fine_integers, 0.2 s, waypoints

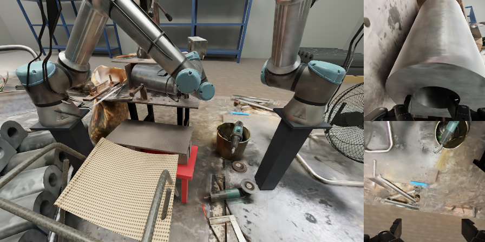R 372 -603 435, 50 -1 -87, 2 100 0, 88. L 275 5 69, 92 34 -22, 23 1 97, 56. Camera -557 5 368, 83 -1 -56, -1 -100 0
37166,-60271,43519,266,26187,-38,8759,27470,483,6897,12160,16260,13627,5647

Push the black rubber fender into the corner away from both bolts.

37167,-60272,43518,267,26187,-38,8760,28055,1357,7169,12158,16341,13607,5838
